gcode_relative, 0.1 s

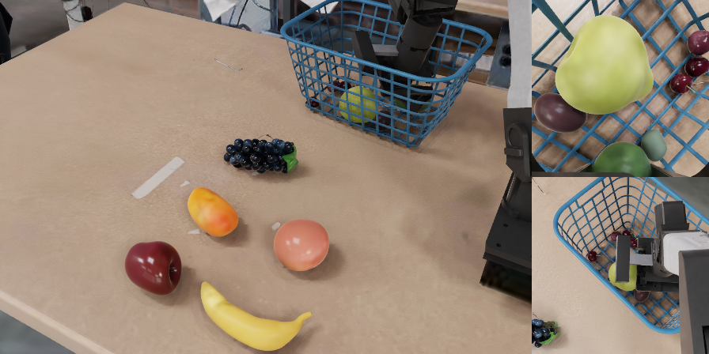R 258 -327 36, 25 -14 -96, 57 -78 26, 61. Camera 20 642 605, 40 -67 -63, -86 -50 -1

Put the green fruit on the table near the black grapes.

G91 G1 X0.0 Y0.0 Z0.0 A0.0 B0.2 C0.1 S20.8
